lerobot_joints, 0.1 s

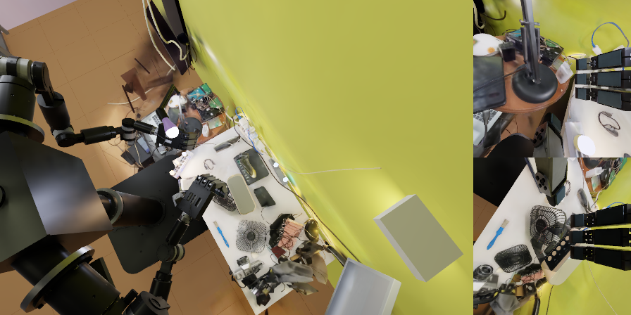R joints 79 -68 -115 -99 81 -19 -95, 336 -163 231, 20 -23 -95, -96 14 -24, 40, tips -110 -65 131, -108 -110 130, -83 -129 131, -61 -148 125. L joints -62 -92 -111 83 -112 -56 -15, 360 177 62, 33 32 -89, 93 -26 25, 65, tips -112 58 136, -123 131 137, -99 150 137, -75 171 130. Camera 393 -329 1278, 13 22 -97, 85 -52 0
{"right_j1.pos": 79.4, "right_j2.pos": -68.3, "right_j3.pos": -114.8, "right_j4.pos": -99.3, "right_j5.pos": 81.0, "right_j6.pos": -19.0, "right_j7.pos": -95.1, "right_grip.pos": 35, "right_thumb_x.pos": -110.4, "right_thumb_y.pos": -65.0, "right_thumb_z.pos": 131.0, "right_index_x.pos": -107.5, "right_index_y.pos": -109.9, "right_index_z.pos": 129.9, "right_middle_x.pos": -83.1, "right_middle_y.pos": -128.5, "right_middle_z.pos": 131.4, "right_ring_x.pos": -60.5, "right_ring_y.pos": -148.1, "right_ring_z.pos": 124.9, "left_j1.pos": -61.7, "left_j2.pos": -92.3, "left_j3.pos": -110.9, "left_j4.pos": 82.7, "left_j5.pos": -111.9, "left_j6.pos": -55.6, "left_j7.pos": -15.3, "left_grip.pos": 57, "left_thumb_x.pos": -111.9, "left_thumb_y.pos": 58.1, "left_thumb_z.pos": 135.9, "left_index_x.pos": -122.8, "left_index_y.pos": 130.6, "left_index_z.pos": 137.4, "left_middle_x.pos": -98.6, "left_middle_y.pos": 150.5, "left_middle_z.pos": 136.6, "left_ring_x.pos": -75.2, "left_ring_y.pos": 170.5, "left_ring_z.pos": 129.8}

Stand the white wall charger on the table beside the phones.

{"right_j1.pos": 79.4, "right_j2.pos": -68.3, "right_j3.pos": -114.8, "right_j4.pos": -99.3, "right_j5.pos": 81.0, "right_j6.pos": -19.0, "right_j7.pos": -95.1, "right_grip.pos": 34, "right_thumb_x.pos": -110.5, "right_thumb_y.pos": -65.1, "right_thumb_z.pos": 130.9, "right_index_x.pos": -107.5, "right_index_y.pos": -109.8, "right_index_z.pos": 129.9, "right_middle_x.pos": -82.9, "right_middle_y.pos": -128.2, "right_middle_z.pos": 131.4, "right_ring_x.pos": -60.6, "right_ring_y.pos": -148.2, "right_ring_z.pos": 125.0, "left_j1.pos": -71.1, "left_j2.pos": -86.5, "left_j3.pos": -103.8, "left_j4.pos": 77.7, "left_j5.pos": -99.7, "left_j6.pos": -46.2, "left_j7.pos": -20.6, "left_grip.pos": 56, "left_thumb_x.pos": -111.5, "left_thumb_y.pos": 57.8, "left_thumb_z.pos": 136.1, "left_index_x.pos": -123.2, "left_index_y.pos": 131.1, "left_index_z.pos": 137.4, "left_middle_x.pos": -99.0, "left_middle_y.pos": 151.0, "left_middle_z.pos": 136.6, "left_ring_x.pos": -75.3, "left_ring_y.pos": 170.7, "left_ring_z.pos": 129.8}
